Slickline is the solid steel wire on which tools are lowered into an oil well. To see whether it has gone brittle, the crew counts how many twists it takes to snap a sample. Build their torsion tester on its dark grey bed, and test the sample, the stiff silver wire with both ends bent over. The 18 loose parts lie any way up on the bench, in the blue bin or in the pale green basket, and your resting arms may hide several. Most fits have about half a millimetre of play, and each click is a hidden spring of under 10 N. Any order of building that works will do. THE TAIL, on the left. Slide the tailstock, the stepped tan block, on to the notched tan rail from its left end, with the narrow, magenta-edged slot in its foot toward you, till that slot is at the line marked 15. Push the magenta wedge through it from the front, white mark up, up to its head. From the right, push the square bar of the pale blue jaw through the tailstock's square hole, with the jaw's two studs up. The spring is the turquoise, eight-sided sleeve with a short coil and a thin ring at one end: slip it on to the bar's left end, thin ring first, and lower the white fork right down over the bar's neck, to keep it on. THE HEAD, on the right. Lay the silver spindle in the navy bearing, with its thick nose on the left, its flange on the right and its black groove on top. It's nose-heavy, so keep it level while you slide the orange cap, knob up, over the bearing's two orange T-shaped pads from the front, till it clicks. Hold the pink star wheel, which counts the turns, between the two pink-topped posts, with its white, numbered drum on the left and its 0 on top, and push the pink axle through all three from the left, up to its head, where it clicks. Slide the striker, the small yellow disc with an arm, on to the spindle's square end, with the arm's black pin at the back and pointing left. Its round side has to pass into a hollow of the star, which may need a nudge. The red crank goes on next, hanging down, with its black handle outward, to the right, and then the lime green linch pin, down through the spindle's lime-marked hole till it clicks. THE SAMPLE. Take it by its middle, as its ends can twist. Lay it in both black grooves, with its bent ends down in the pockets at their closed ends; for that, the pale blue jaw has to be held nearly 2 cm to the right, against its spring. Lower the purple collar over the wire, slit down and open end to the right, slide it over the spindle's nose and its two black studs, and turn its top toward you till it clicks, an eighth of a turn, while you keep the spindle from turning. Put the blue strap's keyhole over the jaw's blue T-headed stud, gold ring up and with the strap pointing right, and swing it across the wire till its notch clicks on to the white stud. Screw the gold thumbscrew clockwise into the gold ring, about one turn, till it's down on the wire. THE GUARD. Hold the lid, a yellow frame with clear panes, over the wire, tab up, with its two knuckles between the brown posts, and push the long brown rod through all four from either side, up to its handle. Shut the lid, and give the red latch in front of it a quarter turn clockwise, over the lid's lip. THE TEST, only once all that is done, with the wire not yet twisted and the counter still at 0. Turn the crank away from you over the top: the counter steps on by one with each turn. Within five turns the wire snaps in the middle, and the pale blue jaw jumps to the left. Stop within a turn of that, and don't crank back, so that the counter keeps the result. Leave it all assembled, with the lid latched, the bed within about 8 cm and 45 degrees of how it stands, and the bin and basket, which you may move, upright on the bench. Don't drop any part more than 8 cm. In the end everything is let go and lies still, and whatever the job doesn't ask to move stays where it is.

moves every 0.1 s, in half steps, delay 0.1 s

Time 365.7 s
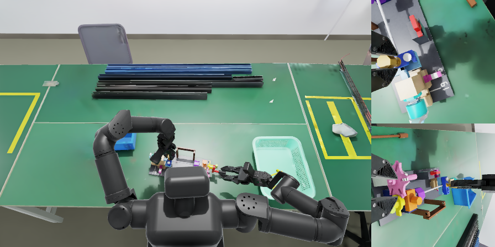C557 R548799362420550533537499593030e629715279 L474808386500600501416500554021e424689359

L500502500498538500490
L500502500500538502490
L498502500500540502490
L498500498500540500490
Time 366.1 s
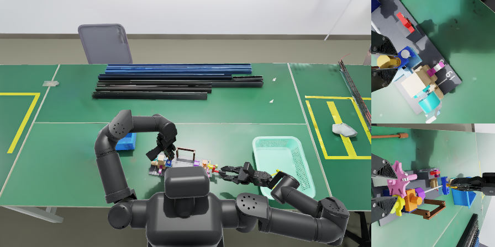C557 R548799362420550533537499593030e629715279 L474808387500600501434499576022e425691360

L498500498500540500490
L498502498500540500490
L500502498500540500490e492512501
L500500498500540500490e490510501
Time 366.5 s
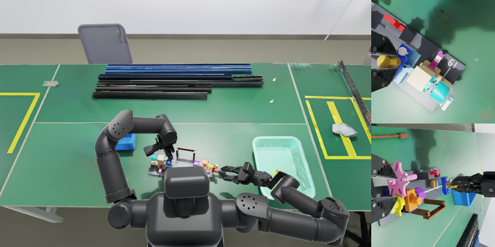C557 R548799362420550533537499593030e629715279 L474809387500600501460500591022e425691360

L500500498500540500490
L498502498500540500490
L498500500500540500490
L498500500500538500490
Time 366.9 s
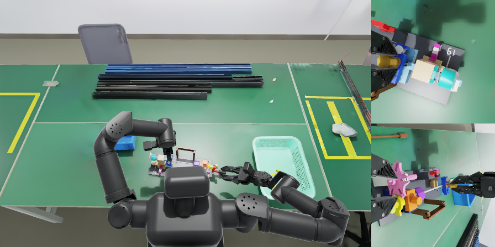C557 R548799362420550533537499593030e629715279 L474809387500600500488500599021e424692360

L498500500500538500490
L498500498500540500490
L498500498500540500490
L498500500500540500490
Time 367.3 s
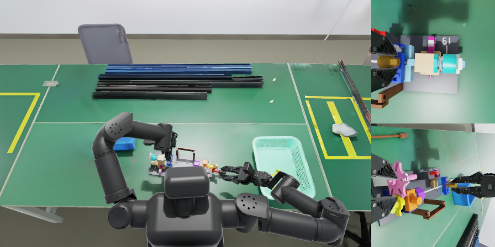C557 R548799362420550533537499593030e629715279 L474809387500600500517500599021e423689359

L498500500500540500490
L498498500502538500490
L498498500500538500490
L498500500500540500490
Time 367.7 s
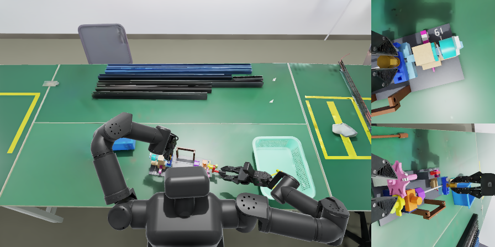C557 R548799362420550533537499593030e629715279 L474809387500600500545499589021e422687357

L498500500500540500490
L498500500500540500490
L498500500500538500490
L498500500500538500490
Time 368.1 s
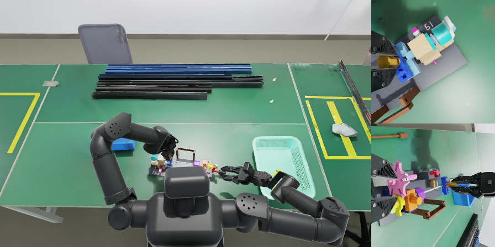C557 R548799362420550533537499593030e629715279 L474809387500600500569499572021e422685356

L498500500500540500490
L498500502500540500490e488506500
L500500502500538500490e490506499
L500500500500538498490
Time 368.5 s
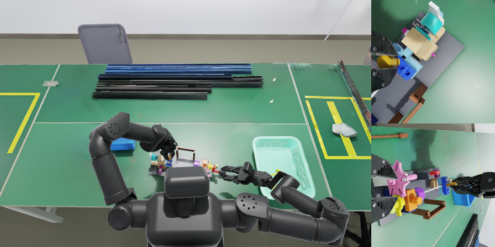C557 R548799362420550533537499593030e629715279 L474809387500600500587499549021e421685356

L500500502500538500490
L500500502500538500490
L500500502500540500490
L500500502500540500490
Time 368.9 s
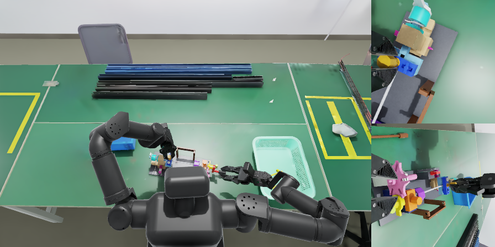C557 R548799362420550533537499593030e629715279 L474809387501600500598499522021e421685356

L500500502500522500490e520488501
Le518488500
hold
hold
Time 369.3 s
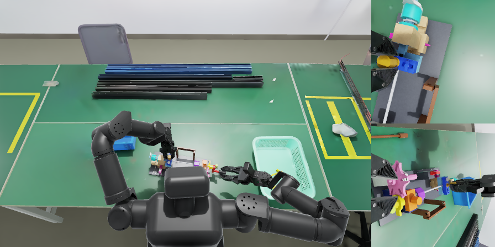C557 R548799362420550533537499593030e629715279 L474809387501600500600499509021e423684356

hold
L500500500500500500523
L500502500500500500523
L500502500500490500520
L500502500500480500509
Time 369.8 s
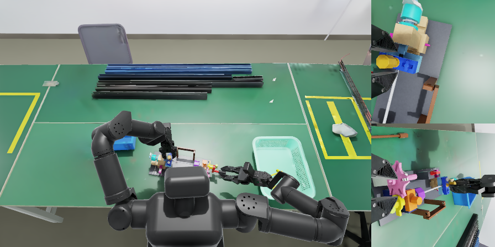C557 R548799362420550533537499593030e629715279 L474809388501600500599499510038e423684356

L498502496500454500500e501492496
L499500496500430500500e498494496
L497500494500424500500
L501500492498424500500
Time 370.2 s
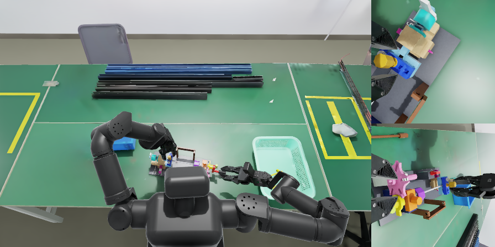C557 R548799362420550533537499593030e629715279 L473809388500600501588499547043e423684356

L503502492498424500500
L505502493500424498500
L505502493500424498500
L503502496500424500500
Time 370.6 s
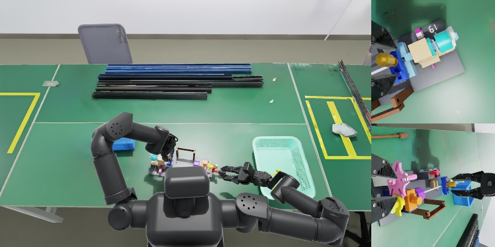C557 R548799362420550533537499593030e629715279 L473809387500600501548499588043e423686357

L506502497500424500500
L506502497500422500500
L506502497500422500500
L506500499500422500500
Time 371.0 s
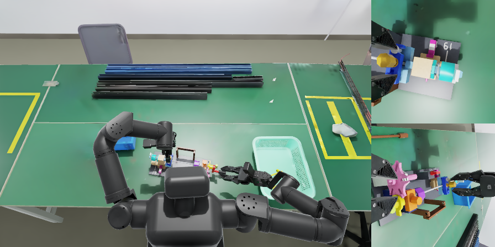C557 R548799362420550533537499593030e629715279 L473809387500600501492499600043e424691359

L504502499500422498500
L501502504500422498500
L498504502500422500500
L496504502500422502500
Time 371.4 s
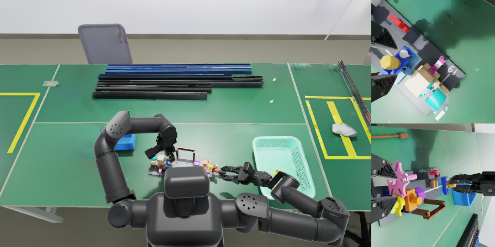C557 R548799362420550533537499593030e629715279 L474809386500600501439500579043e422695360

L494502501498422502500
L492502501500422502500
L494504499500422502500
L495504495498422500500
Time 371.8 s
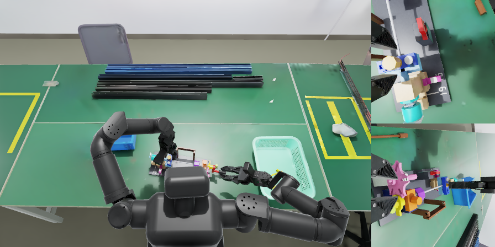C557 R548799362420550533537499593030e629715279 L475809387500600501405499532043e418695359

L495502495498422500500
L497502494498422500500
L499502494500424500500
L501500492498424500500
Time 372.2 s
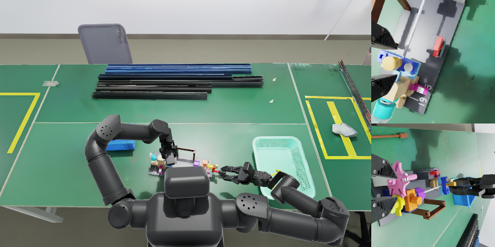C557 R548799362420550533537499593030e629715279 L474810387500600500403500474043e412696357

L501500490498424500500
L503502492498424500500
L505502491498424500500
L505502493498424500500
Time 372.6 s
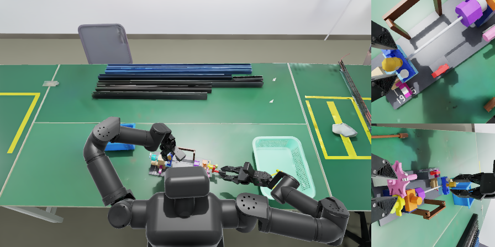C557 R548799362420550533537499593030e629715279 L474809387499600500434500425043e411698357

L507502493500424500500
L509502493500424498500
L509502495498424498500
L509502495498424498500
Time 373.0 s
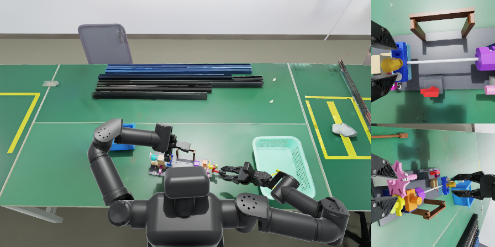C557 R548799362420550533537499593030e629715279 L473809387499600501485500401043e412707359

L513502494498422496500
L515502492495422495500e521544507
L508498499498412496500
L502496502498400500500
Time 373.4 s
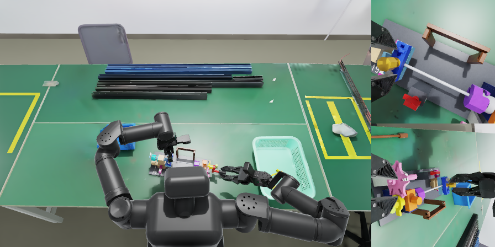C557 R548799362420550533537499593030e629715279 L474810387501600500530500405043e415719361

L497494506498386502500e481446492
L484492516499374506500e466446486
L470494518497370510500e453458480
L465498511495376511500e446478475
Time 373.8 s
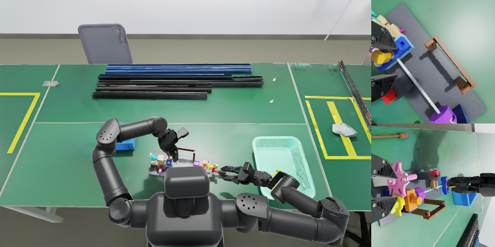C557 R548799362420550533537499593030e629715279 L478809387505600500576497435044e412715359

L468504500495396509500e448498472
L487504492498418502500
L499504490500424498500
L500504488498422498500
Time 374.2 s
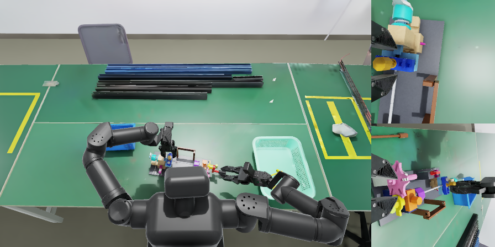C557 R548799362420550533537499593030e629715279 L474809389500600501600500503044e403714355

L503502490498422498500
L505502489498424498500e489546489
L503502490498424500500e495556493
L506504487498422498500
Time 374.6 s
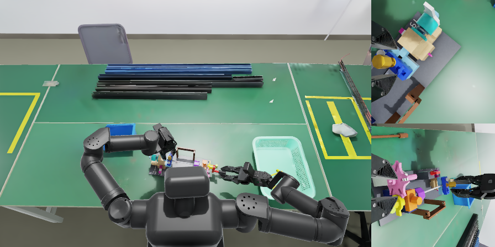C557 R548799362420550533537499593030e629715279 L473809389500600501582500557044e400719353

L510502487500458498460
L511502491500492498460
L506502497500500498466
L504502498500500498480
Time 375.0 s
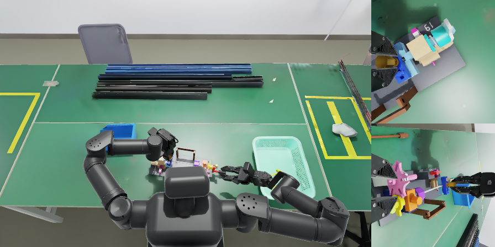C557 R548799362420550533537499593030e629715279 L473809387500600501564500577021e401724353

L502502498500500500480
L502500498500500500480
hold
hold
hold
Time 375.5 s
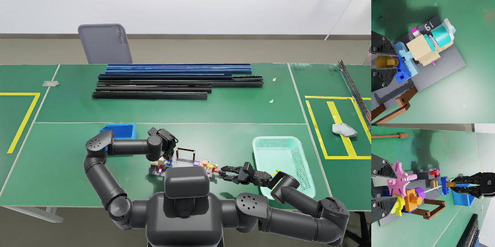C557 R548799362420550533537499593030e629715279 L473810387500600501564499577021e401724353

hold
L500502500500510500490
L500502502500520500490
L497502504500530500490
L493502505500536502490e486518488
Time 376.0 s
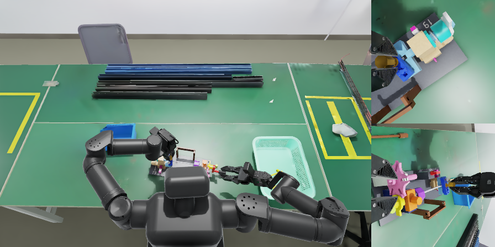C557 R548799362420550533537499593030e629715279 L474810387501600501572499569021e400724353

L492502503498538502490e486522488
L496504502498536500490
L494502503500538500490
L494502503500538500490
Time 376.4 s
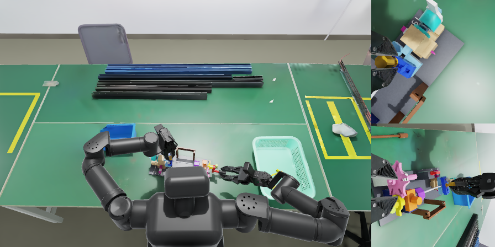C557 R548799362420550533537499593030e629715279 L474810388501600501589499546021e399726351

L494502503500538502490
L494502503500538502490
L494502503498540502490
L494502503498540502490
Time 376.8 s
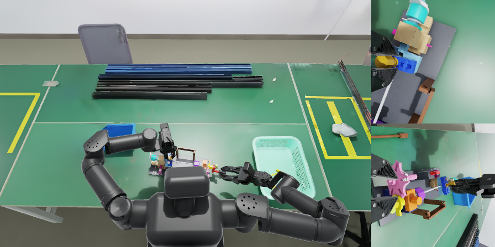C557 R548799362420550533537499593030e629715279 L475810388501600500598499518021e399724352

L494502503500538502490
L494502503500538502490
L494502503500540502490
L494502503500540502490
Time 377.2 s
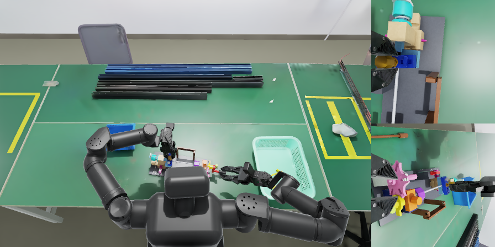C557 R548799362420550533537499593030e629715279 L475810388501600500599499489021e402722354

L494502503500538502490e522478515
L494502503500538502490e524478515
L492502503500540502490
L494502503500540502490
